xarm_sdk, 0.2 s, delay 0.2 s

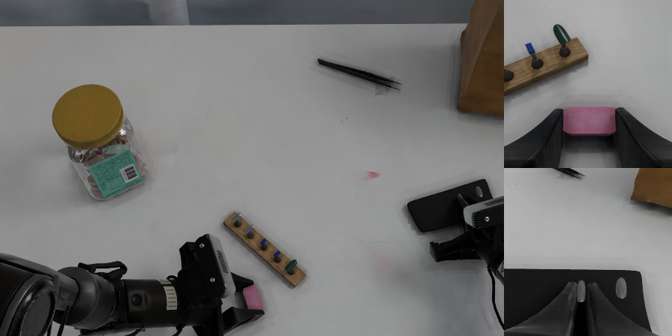R 407 -212 20, 84 29 -46, 32 -95 0, 6. L 258 88 15, 26 -69 -67, -93 -36 1, 36. Camera -15 21 881, 48 7 -87, 5 -100 -5
right.set_servo_cartesian([406.7, -212.3, 19.6, -179.8, -62.6, 18.6])
right.set_gripper_position(53)
left.set_servo_cartesian([258.1, 87.5, 15.4, 179.3, -47.6, -68.2])
left.set_gripper_position(309)

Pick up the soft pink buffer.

right.set_servo_cartesian([409.8, -210.5, 52.1, -182.0, -66.7, 20.8])
right.set_gripper_position(32)
left.set_servo_cartesian([234.3, 89.5, 63.4, 181.5, -54.9, -75.7])
left.set_gripper_position(279)
